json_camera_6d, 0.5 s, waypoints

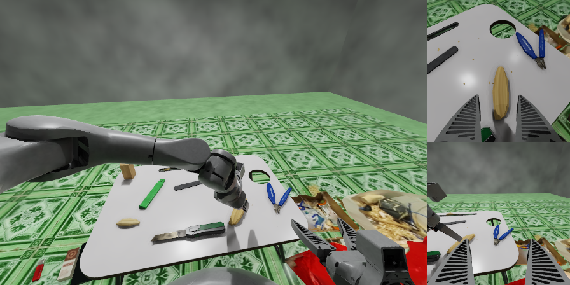R 288 226 483, 0 -17 98, 100 -3 -1, 119. L 87 246 680, 23 55 80, 88 25 -42, 78. Base. Camera 634, 0 -87 -50
{"right": {"position": [0.288, 0.226, 0.483], "rotation": [-0.029, -0.984, -0.174, 1.000, -0.028, -0.008], "gripper": 0.119}, "left": {"position": [0.087, 0.246, 0.680], "rotation": [0.426, -0.798, 0.426, 0.876, 0.246, -0.416], "gripper": 0.078}, "base": [0.000, 0.000, 0.000]}

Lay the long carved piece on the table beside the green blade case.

{"right": {"position": [0.288, 0.226, 0.483], "rotation": [-0.029, -0.984, -0.175, 1.000, -0.028, -0.008], "gripper": 0.119}, "left": {"position": [0.095, 0.249, 0.680], "rotation": [0.426, -0.798, 0.426, 0.876, 0.246, -0.416], "gripper": 0.078}, "base": [0.000, 0.000, 0.000]}
